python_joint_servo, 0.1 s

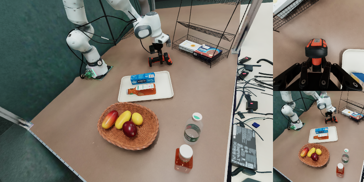R joints 15 20 10 -134 -8 160 3, 493 239 38, 9 7 -99, 47 -88 -2, 33. Camera 824 -544 635, -46 51 -73, 86 46 -21
arm.servo_j([0.255, 0.343, 0.175, -2.332, -0.132, 2.792, 0.061])
arm.gripper.move(0.033)

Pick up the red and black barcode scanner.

arm.servo_j([0.279, 0.337, 0.157, -2.344, -0.175, 2.816, 0.110])
arm.gripper.move(0.007)
